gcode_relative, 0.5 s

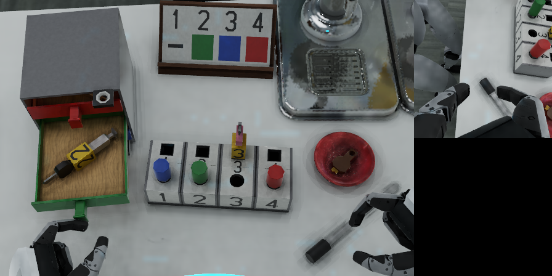R 218 -186 130, 2 69 -72, 99 6 9, 34, tips 11 108 170, 8 163 177, -1 112 105, -22 117 102, -41 128 102. L 238 189 81, 75 -61 -26, 63 78 -1, 27, tips 13 112 162, 20 160 176, 17 111 102, 38 117 97, 57 126 94. Camera -18 -4 843, 48 3 -88, 2 -100 -3

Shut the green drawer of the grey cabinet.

T1 G91 G1 X-0.5 Y0.0 Z-0.5 A0.1 B0.1 C0.0 S37.2
T2 G91 G1 X32.9 Y3.8 Z-0.7 A0.2 B0.2 C-0.1 S34.7
